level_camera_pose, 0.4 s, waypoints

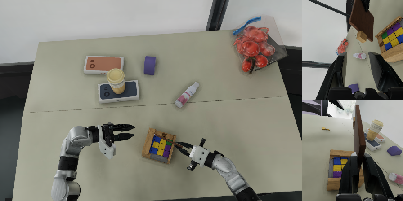R 77 889 250, -87 15 47, 42 -27 86, 6. L -82 845 282, 94 27 18, -17 89 -43, 32. Camera 1058, -2 90 43, 100 2 0
R519722312413515547542473586006 L479711320594527518483589457032

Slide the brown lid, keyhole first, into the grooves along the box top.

R522720314414516548541466585000 L481712320599505512504579439033
